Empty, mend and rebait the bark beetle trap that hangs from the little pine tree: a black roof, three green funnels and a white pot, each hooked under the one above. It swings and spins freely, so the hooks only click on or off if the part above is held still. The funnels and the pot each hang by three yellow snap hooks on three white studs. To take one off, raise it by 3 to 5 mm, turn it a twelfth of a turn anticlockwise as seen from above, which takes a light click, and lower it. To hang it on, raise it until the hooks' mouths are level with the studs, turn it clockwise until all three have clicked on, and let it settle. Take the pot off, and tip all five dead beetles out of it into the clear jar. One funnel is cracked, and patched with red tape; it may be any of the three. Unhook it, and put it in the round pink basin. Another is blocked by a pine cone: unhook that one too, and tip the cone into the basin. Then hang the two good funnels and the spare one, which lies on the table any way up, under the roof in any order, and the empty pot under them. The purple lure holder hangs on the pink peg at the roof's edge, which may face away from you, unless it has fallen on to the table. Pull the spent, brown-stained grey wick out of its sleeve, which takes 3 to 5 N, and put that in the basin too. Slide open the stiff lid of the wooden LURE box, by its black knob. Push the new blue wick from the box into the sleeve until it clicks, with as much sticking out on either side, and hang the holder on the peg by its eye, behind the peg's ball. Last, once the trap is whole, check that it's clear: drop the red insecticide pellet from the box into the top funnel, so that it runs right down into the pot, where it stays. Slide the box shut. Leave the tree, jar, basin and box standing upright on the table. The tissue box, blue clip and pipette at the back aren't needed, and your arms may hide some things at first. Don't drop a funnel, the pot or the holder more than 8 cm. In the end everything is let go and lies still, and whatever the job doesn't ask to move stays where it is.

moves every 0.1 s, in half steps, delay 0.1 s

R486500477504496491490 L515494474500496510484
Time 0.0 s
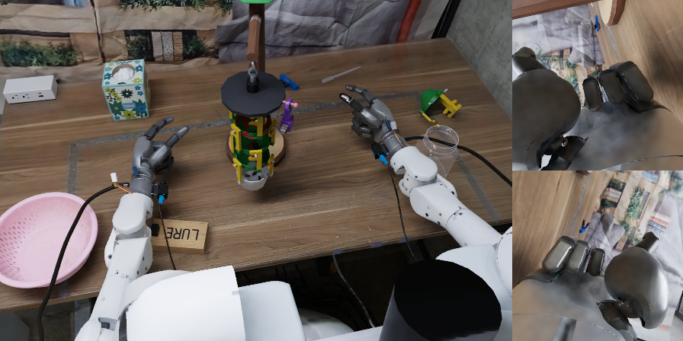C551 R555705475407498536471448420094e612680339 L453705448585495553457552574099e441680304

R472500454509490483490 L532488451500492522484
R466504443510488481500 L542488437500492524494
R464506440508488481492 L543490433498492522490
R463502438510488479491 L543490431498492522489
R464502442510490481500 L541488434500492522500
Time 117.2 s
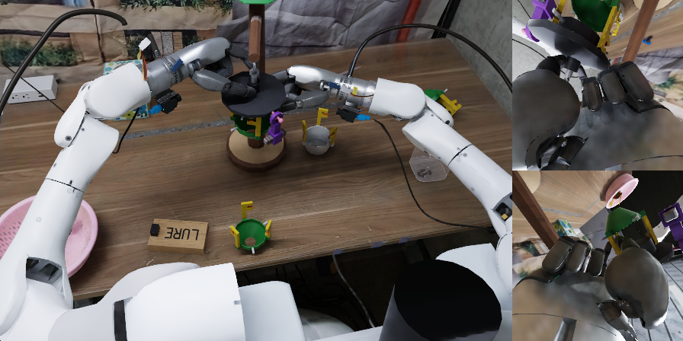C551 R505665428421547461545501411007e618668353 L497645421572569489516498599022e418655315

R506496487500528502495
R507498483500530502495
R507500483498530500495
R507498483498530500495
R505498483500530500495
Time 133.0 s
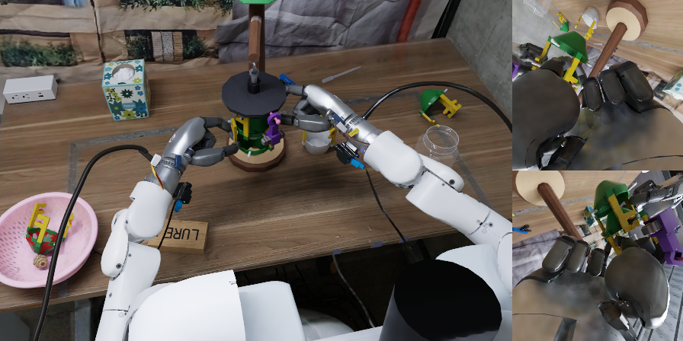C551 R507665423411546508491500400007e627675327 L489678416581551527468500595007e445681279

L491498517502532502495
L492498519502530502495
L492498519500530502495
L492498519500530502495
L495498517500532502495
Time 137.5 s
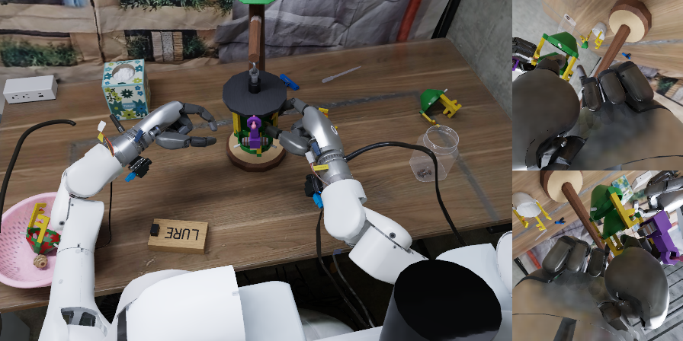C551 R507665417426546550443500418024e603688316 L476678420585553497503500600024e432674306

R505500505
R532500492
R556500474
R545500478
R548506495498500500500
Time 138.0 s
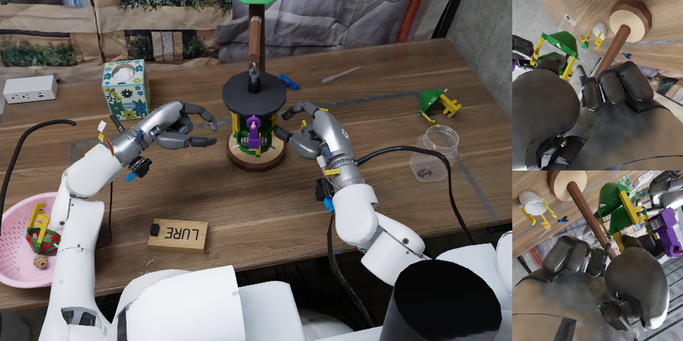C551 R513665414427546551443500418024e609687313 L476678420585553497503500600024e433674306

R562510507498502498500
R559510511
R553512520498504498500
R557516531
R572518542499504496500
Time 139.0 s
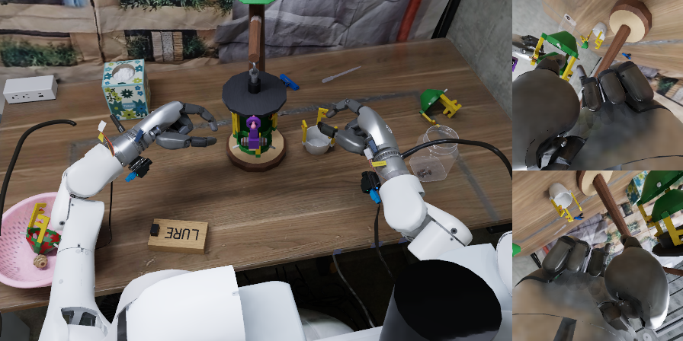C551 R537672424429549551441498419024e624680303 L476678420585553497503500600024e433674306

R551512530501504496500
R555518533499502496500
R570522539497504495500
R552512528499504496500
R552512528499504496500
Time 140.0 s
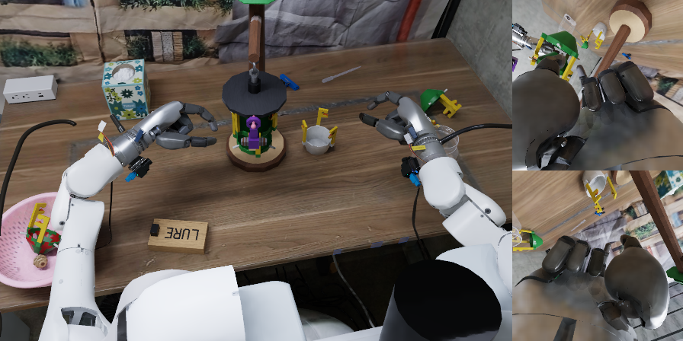C551 R561680438434555552437498422024e631675302 L476678420585553497503500600024e433674306

R572522540497504495500
R548512527
R547510529499504496500
R553514534
R568518541499504496500
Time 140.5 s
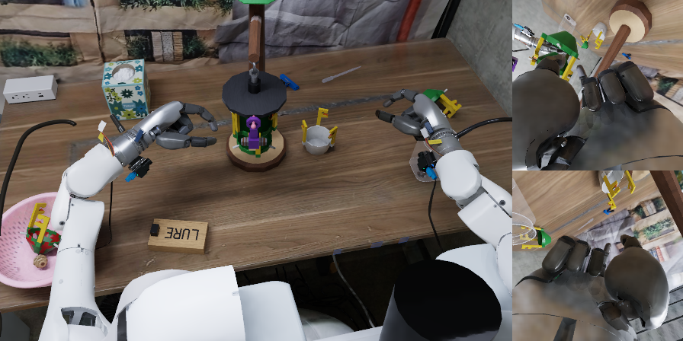C551 R573684445436557551436497423024e633673303 L476678420585553497503500600024e433674306

R549512530
R547512529498504498500
R553514534498502498500
R568520541497504495500e516486525
R547512529e513488519
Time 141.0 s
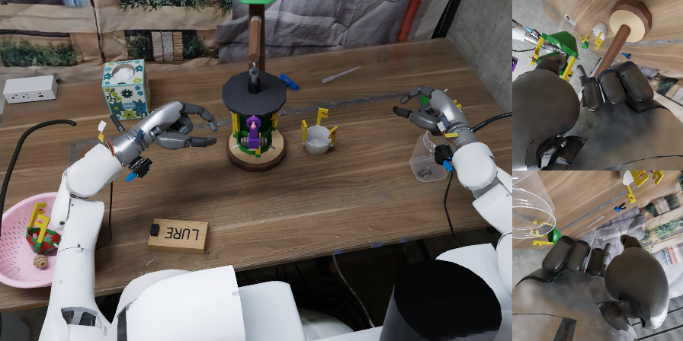C551 R586689452438560552434497425024e635672307 L476678420585553497503500600024e433674306

R545512529
R551516534498502498500
R567522543497506495500
R545510531
R543512530
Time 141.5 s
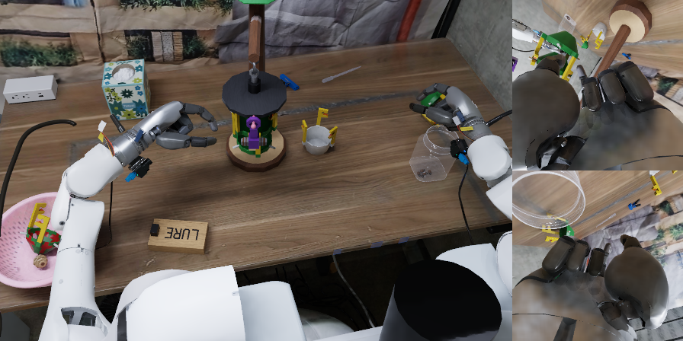C551 R598694460441562552432497427024e636670312 L476678420585553497503500600024e433674306

R548518535498502498500
R565526543497504495500
R542514528
R544514528498504498500
R548518535
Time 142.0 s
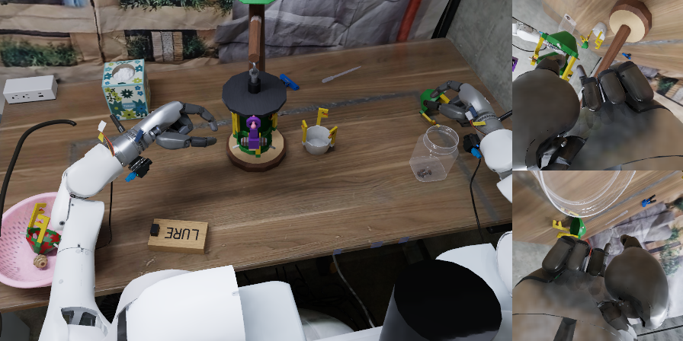C551 R609698467443564552431498428024e637669318 L476678420585553497503500600024e433674306

R563522542496504497500
R545514531
R543514530499502496500
R548518535499502496500
R560522540
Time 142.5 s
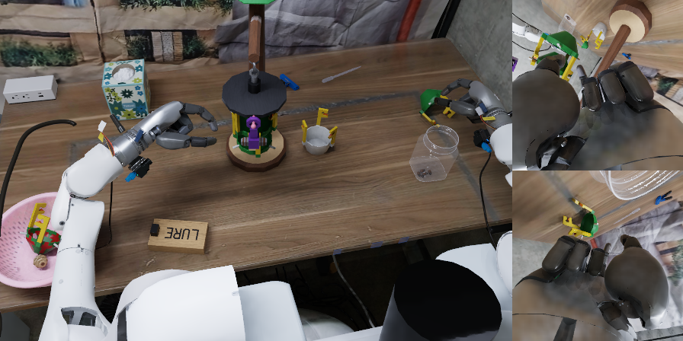C551 R620703475446566552430498429024e636668326 L476678420585553497503500600024e433674306

R543514530
R536512525498502498500
R532510522
R532508522498502498500
R527506519
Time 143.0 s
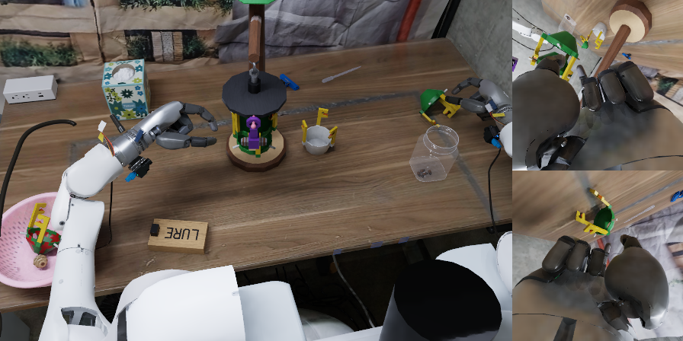C551 R630708481447568551428498430024e634667335 L476678420585553497503500600024e433674306

R521504516
R518502513
R514502511498502498500
R513502508
R513502508
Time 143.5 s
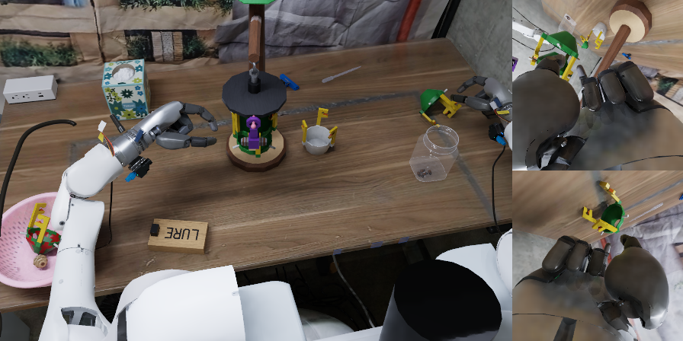C551 R634709484449569551428498431024e633665339 L476678420585553497503500600024e433674306

R515502509
R511502508
R503500505
hold
hold
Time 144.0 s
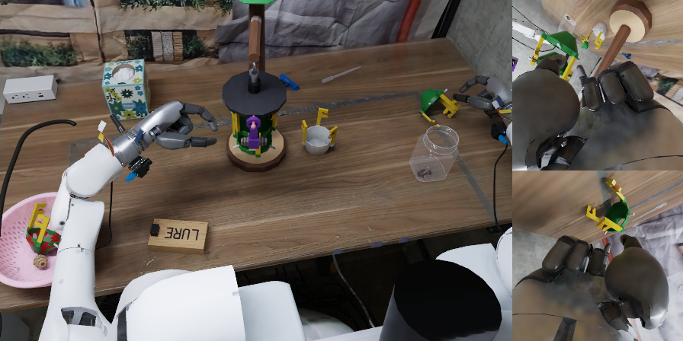C551 R636710486449569551428498431024e632665342 L476678420585553497503500600024e433674306

hold
R489512506
R480522510
R478526510
R484518511
R490514512
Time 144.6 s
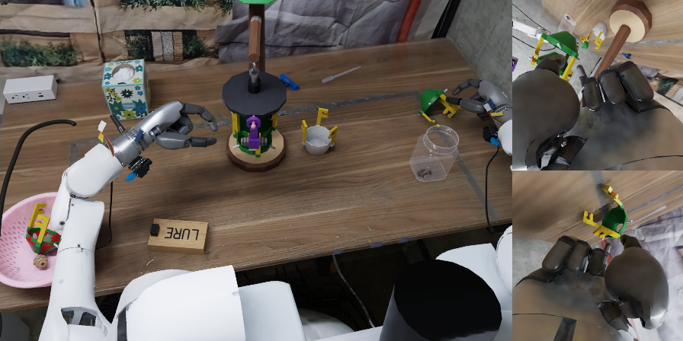C551 R633714487449569551428498431024e629666344 L476678420585553497503500600024e433674306

R492510511
R494510509
R494508509
R494508509
R495506507
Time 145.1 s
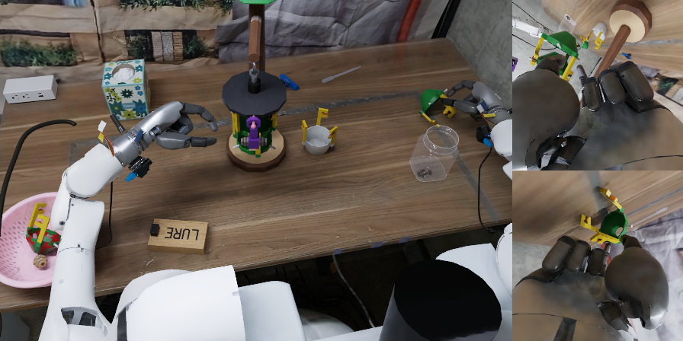C551 R631717489449569551428498431024e627666348 L476678420585553497503500600024e433674306

R497506506
R499502504
hold
R502498500500502500474
R502498500500502500474
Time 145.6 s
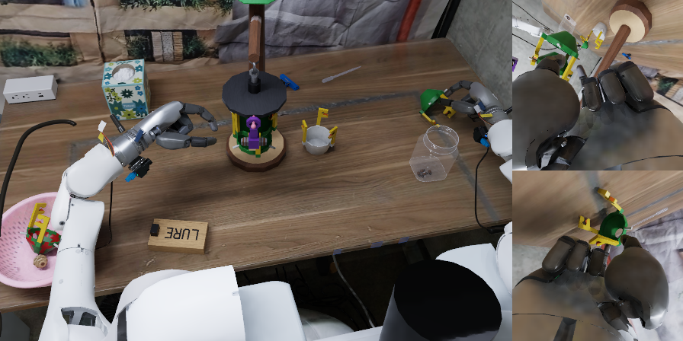C551 R630718490449569551428498431016e625666349 L476678420585553497503500600024e433674306

R502500500500500500495
R502500500500500500495
R502500500500500500495
hold
hold
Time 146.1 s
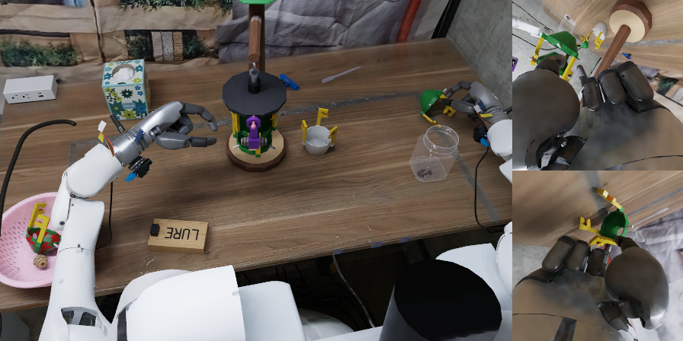C551 R630718490449569551427498431008e626666349 L476678420585553497503500600024e433674305

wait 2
R500480498 L504500489509496508500
R498460498 L507500475517492515500
R489444492498498502495 L509498465521490518500
R479442482497494504495 L509502463521490520500
R467442471497492504495 L509502463519490518500
R463444467495492505495 L509500465519492518500
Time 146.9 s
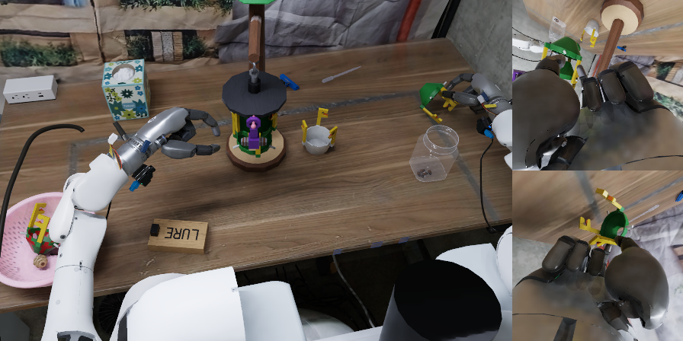C551 R627709488447569548429495430008e631666342 L478678415576563512497484599024e433675295

R472460476495494503495 L505500474512494510500
R472458476495492503495 L506498477512494510500
R467452469495492505495 L507502475517492515500
R474456477497494504495 L506498477514494511500
R472458474497494504495 L507498475512494510500
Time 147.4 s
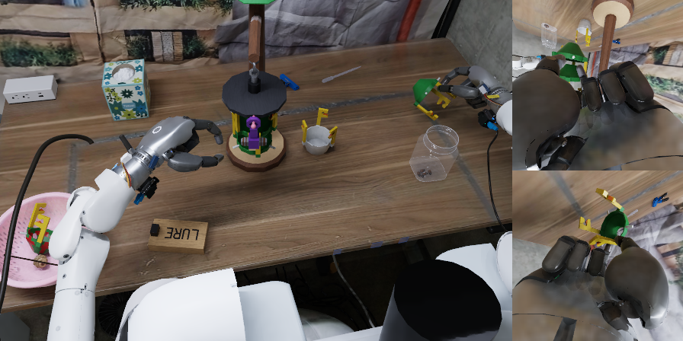C551 R618698481441569541434488425008e636664335 L480678409567570526494471595024e435676285

R465458467493492505495 L507500475517490515500
R474464477495492503495 L506498479512494510500
R472464476497492504495 L507498475512494510500
R462466466495492505495 L505500474517492515500
R468472474497494504495 L506498477512494510500
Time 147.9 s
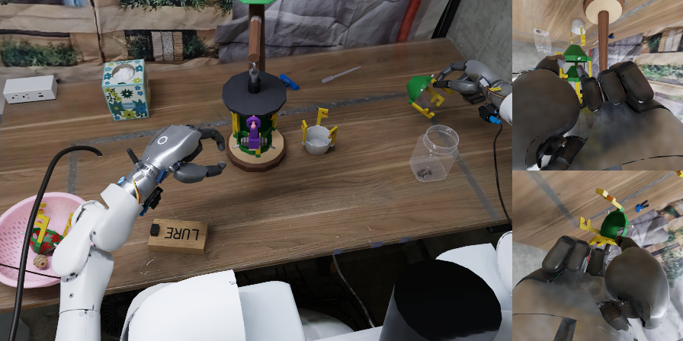C551 R611690474436569534440482422008e640662331 L481678404557573538493458590024e439677276

R468472474495494503495 L504500476512494510500
R460474464493492505495 L505498474517490515500
R466474473498494502495 L506498477512494510500
R467480471497494504495 L509498471516492511500
R456482461493492505495 L508500467523488520500
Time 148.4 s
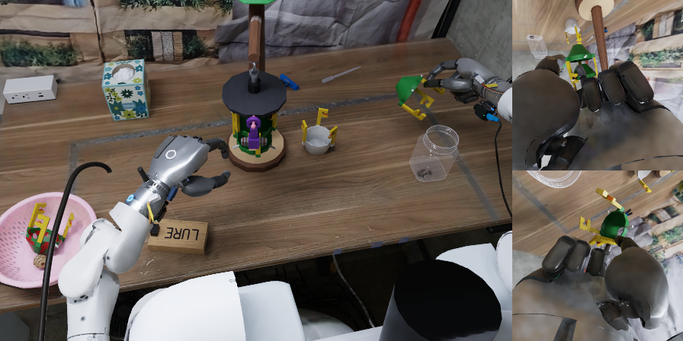C551 R602684467432568527445477420008e642660327 L483678399546573551493446584024e446678267

R463484469495492503495 L510498469516492513500
R463484469495494503495 L507496471516494513500
R455488459493492505495 L508500469521490520500
R458488466495492503495 L511498472516492513500
R460492466497494504495 L512498470516492511500
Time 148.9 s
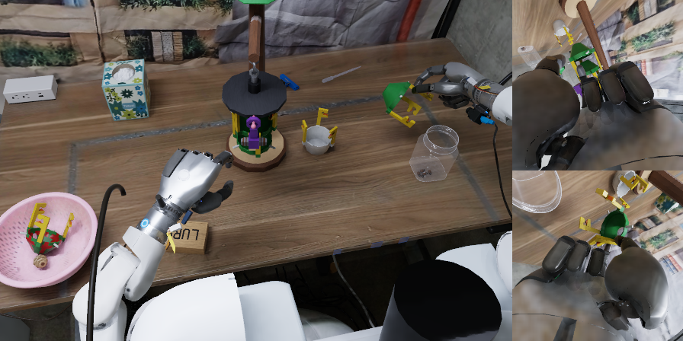C551 R591681459427566519452471418008e643660324 L485678393530569566497432573024e456678257

R453494459495492505495 L508500469521490518500
R460496466495492505495e506494489 L509498473514492511500
R460494466495494505495 L511498476514492511500
R454494461495494503495 L513500474519490518500
R458494466495492503495 L515500474512494510500
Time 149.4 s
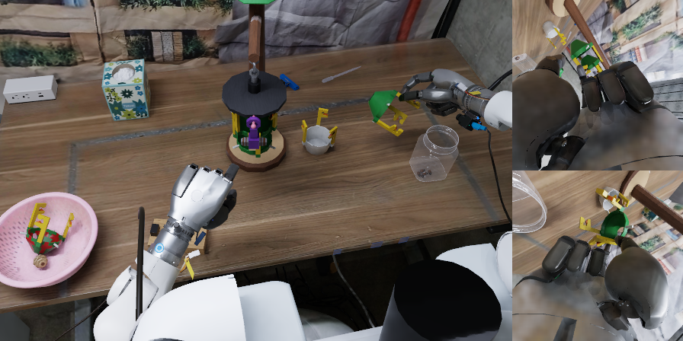C551 R581680450424564512458465416008e644659321 L487679387515561578502421561024e466675248

R460494466495492505495 L513498474513494508500
R453494459493492505495 L511500474517492515500
R458494466495494503495 L514500478512494510500
R458494466495494505495 L514500478511494508500
R451496458495492507495 L514498478516492513500
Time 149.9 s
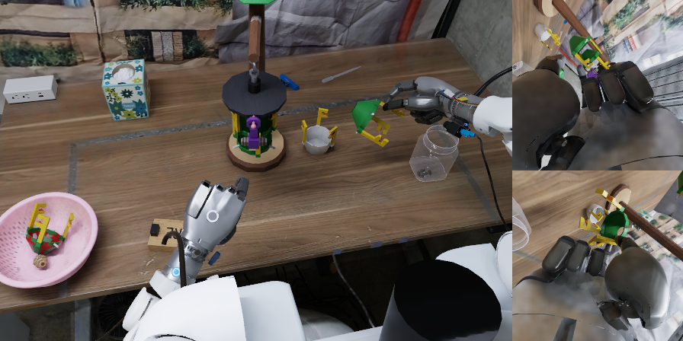C551 R570679442421561504464460415008e644660320 L490679382504551586508414551024e474670240

R458496464495492505495 L514500480513496508500
R458498464495492503495 L513500482511496508500
R451496458493492505495 L512502482514492513500
R456496465495492505495 L513502482511494508500
R458496466495494503495 L513504482509496506500e499482484
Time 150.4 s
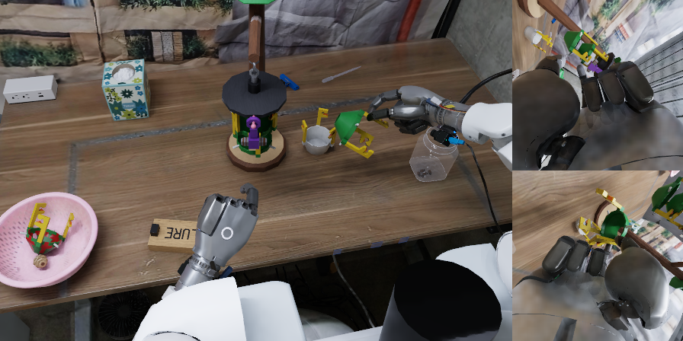C551 R560678432419558496472455415008e643661318 L492678378494540591516410540024e480666235

R450494460493492505495 L512504482512494510500e491482482
R456494463495492505495 L515506485508496510500
R458494466495492503495 L517506485509496508500
R451496458495492505495 L515502485512496510500e487490492
R456494465495492505495 L510504488507496505500e471492491
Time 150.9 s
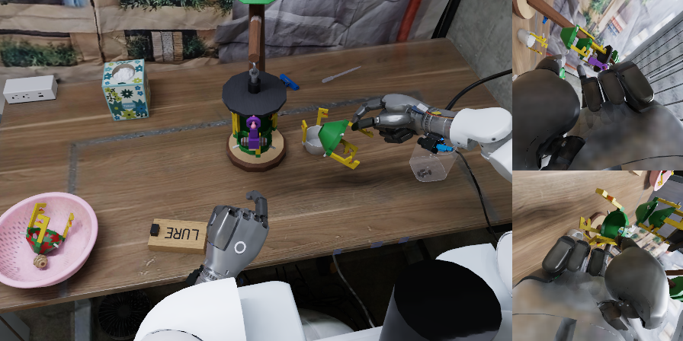C551 R549677424417555489478450416008e642662319 L494678375486530594522408532024e480663232

R456496465495494505495 L514506488507498507500
R450494460495492505495 L517504487510496510500
R456494463495492505495 L514502490507498507500e478496498
R458494464495492503495 L514502490507496507500e468498498
R450494460495492505495 L519502487512496512500
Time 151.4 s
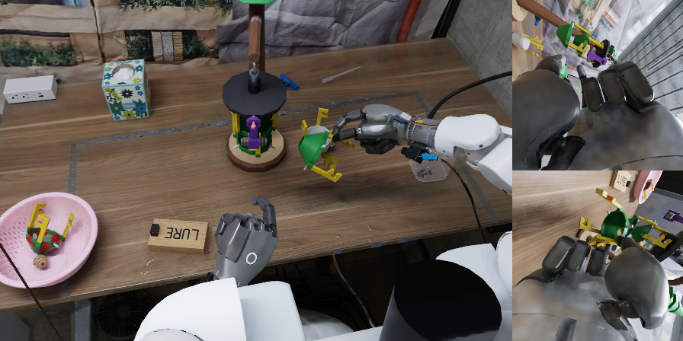C551 R539676415416551481486446417008e640665320 L497678372480521596527407526024e477662231

R445492455495492505495 L521504486512496510500
R447494456493492505495 L518504489513494508500e482506507
R444492453493490507495 L518502489514494511500e472510509
R444492453493490507495 L523504488512496512500
R460496466495492503495 L516502491509498508500
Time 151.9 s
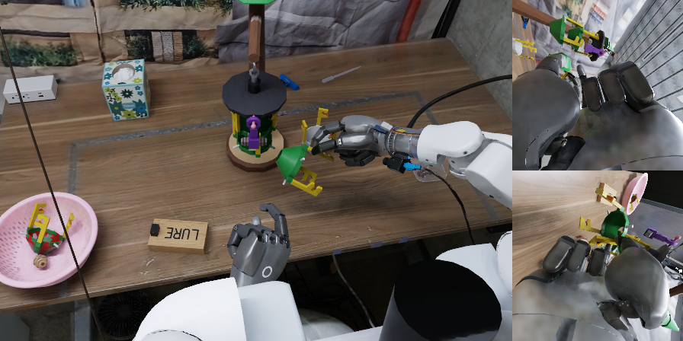C551 R526675405415545472494440420008e637668322 L501679370474508596536408517024e473664233

R466494473497494504495 L514502490509496508500e477510512
R470494476497496504495 L514500490512496510500e469512515
R470496474495494503495 L520502490511498508500
R475496479498496502495 L516502493509498508500
R484498487 L509502496505498505500e473508513
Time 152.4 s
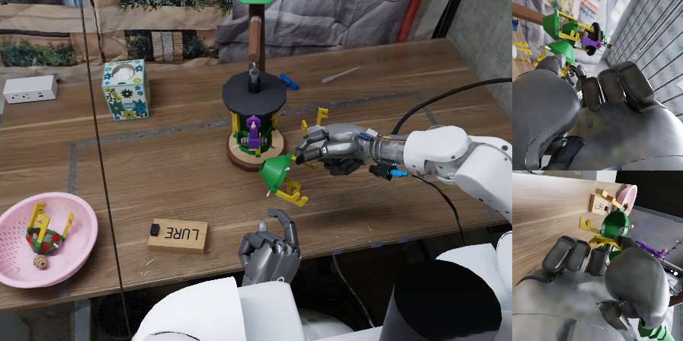C551 R518674399415542467500438422008e634670324 L504679367470498595542410511024e471666235

R486496487498498502495 Le457506514
R488496490 L506498499
R488496490500496502495e501496506 L506498499
R488496488e503496507
R490498490498498502495 Le474502509
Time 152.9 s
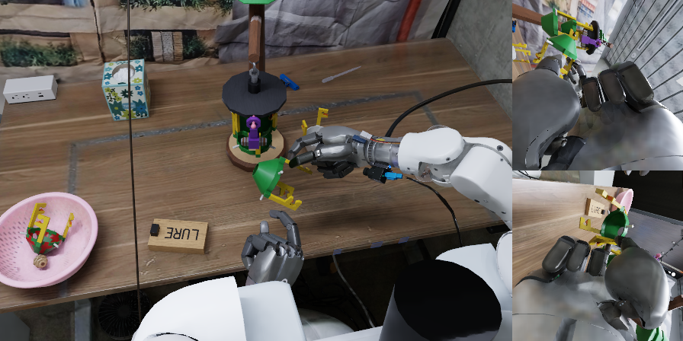C551 R515673396416541465502437422008e633671326 L504679367469496595543410510024e466667237

R488496490 Le470502511
R491498494 L507498497
R497498495 L505498497
hold
hold
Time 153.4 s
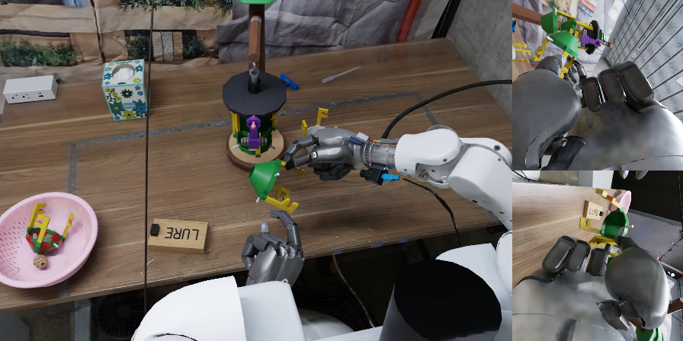C551 R513673395416540464503436423008e632671326 L505679367469496595543410510024e463667238

hold
L503504517502498502500
L506506534
L503504529
L503502525502498502500
L505506527
L503506527
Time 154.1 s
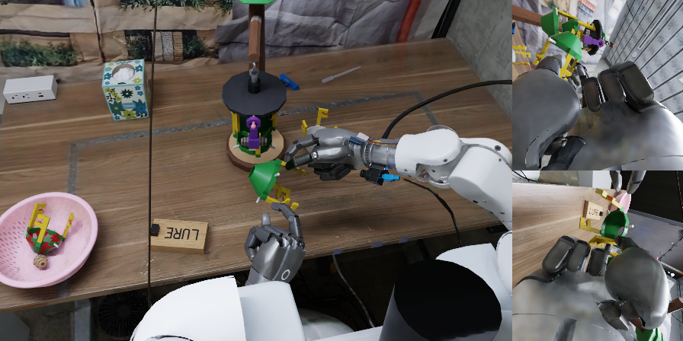C551 R513672394416540464503436423008e632671326 L505680372468495595545411510024e465670241

L502504523
L503504519
L503502517
L503502517
L503502515
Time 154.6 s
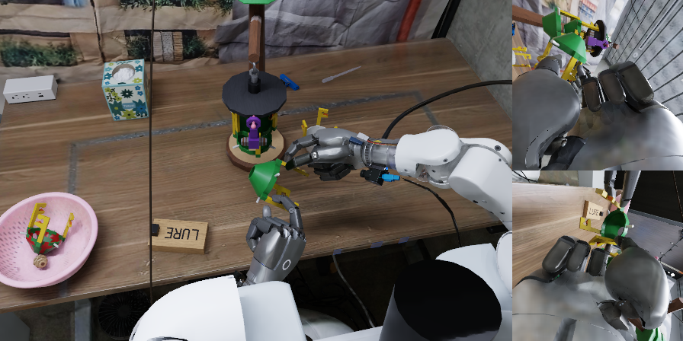C551 R513673394416540464503436423007e632671326 L506681377468494595545411510024e466673245

L504502513
L502502509
L501502506
hold
L502502502500500500474
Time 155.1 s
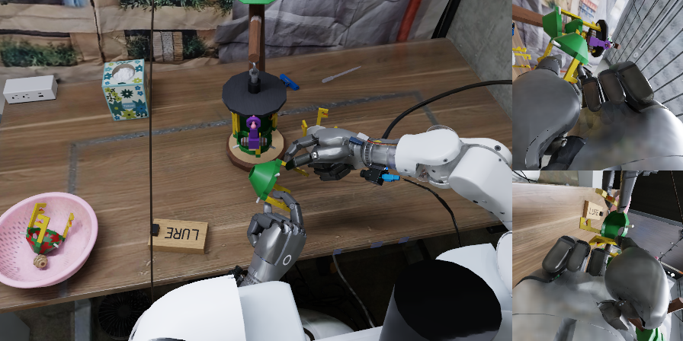C551 R513673394416540464503436423007e632671326 L506682379468494595545411510024e466675246

L502502500500500500474
L500502500500500500494
L500502500500500500495
L500502500500500500495
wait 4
R500500502500500500523
R500500502500500500523
R500500502500500500516
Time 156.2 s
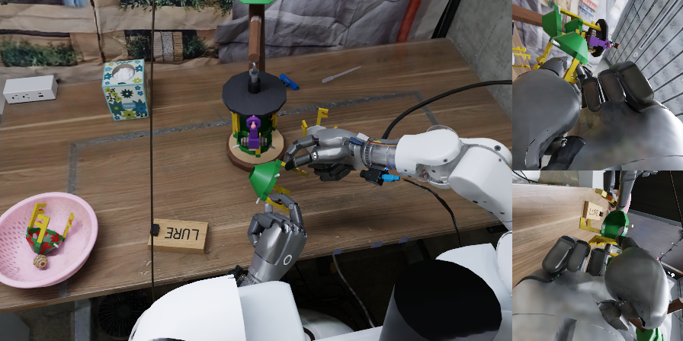C551 R513673394416540464503436423016e632671326 L506682380468494595545411510008e466675247

hold
hold
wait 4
R522490510
R545480521
R550482538506498501500
